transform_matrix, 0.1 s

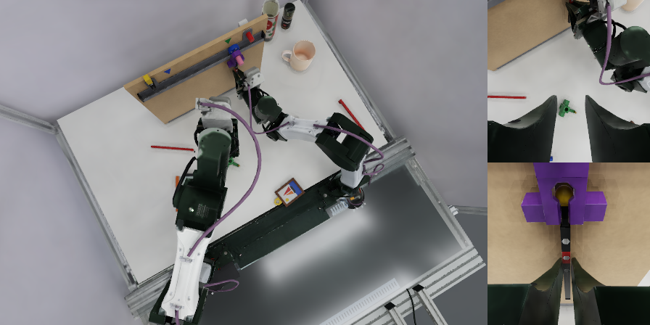R 529 -124 168, 99 -1 11, -1 -100 0, 8. L 327 17 340, 69 -48 -55, -53 -84 7, 32. Camera 166 55 958, 10 -6 -99, -49 -87 1
right matrix: -0.109 -0.010 0.994 0.529 0.004 -1.000 -0.010 -0.124 0.994 0.003 0.109 0.168; gripper: 0.008
left matrix: 0.497 -0.531 0.686 0.327 -0.245 -0.844 -0.476 0.017 0.833 0.069 -0.550 0.340; gripper: 0.032

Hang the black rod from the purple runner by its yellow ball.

right matrix: -0.100 -0.012 0.995 0.527 0.006 -1.000 -0.011 -0.124 0.995 0.005 0.100 0.164; gripper: 0.000
left matrix: 0.497 -0.531 0.686 0.327 -0.246 -0.844 -0.476 0.017 0.832 0.068 -0.550 0.340
